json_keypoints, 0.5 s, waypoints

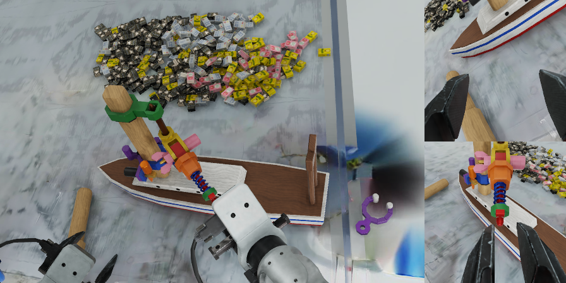R 252 -61 170, 70 62 -35, 67 -74 2, 17. L 206 164 91, 87 -18 -46, -40 -79 -46, 59. Camera 0 -198 717, 53 25 -81, 14 -97 -21
{"right": {"points": [167.7, -135.9, 212.3, 239.1, -47.1, 170.1, 264.1, -74.9, 170.7]}, "left": {"points": [101.9, 185.0, 145.5, 190.5, 132.3, 72.4, 222.5, 194.7, 109.1]}}

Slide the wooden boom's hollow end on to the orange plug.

{"right": {"points": [167.7, -136.0, 212.1, 239.1, -47.3, 169.9, 264.2, -75.0, 170.6]}, "left": {"points": [100.0, 209.9, 160.6, 174.0, 173.5, 64.7, 185.2, 251.7, 77.0]}}
